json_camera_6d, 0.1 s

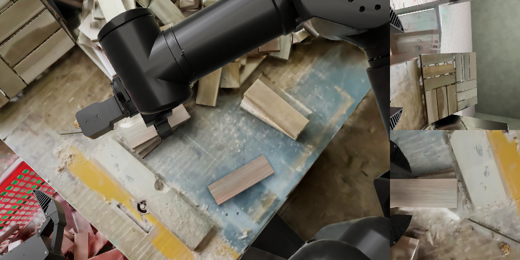R -84 -23 790, -1 25 97, -49 -84 21, 59. L -325 124 639, -53 -72 45, 83 -54 13, 94. Camera 825, 0 -25 -97
{"right": {"position": [-0.084, -0.023, 0.790], "rotation": [-0.871, 0.474, -0.128, -0.491, -0.844, 0.213], "gripper": 0.059}, "left": {"position": [-0.325, 0.124, 0.639], "rotation": [-0.143, -0.444, -0.885, 0.834, -0.536, 0.134], "gripper": 0.094}}

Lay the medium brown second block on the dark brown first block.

{"right": {"position": [-0.084, -0.022, 0.794], "rotation": [-0.871, 0.474, -0.128, -0.491, -0.844, 0.214], "gripper": 0.060}, "left": {"position": [-0.325, 0.124, 0.639], "rotation": [-0.143, -0.444, -0.885, 0.834, -0.536, 0.134], "gripper": 0.094}}
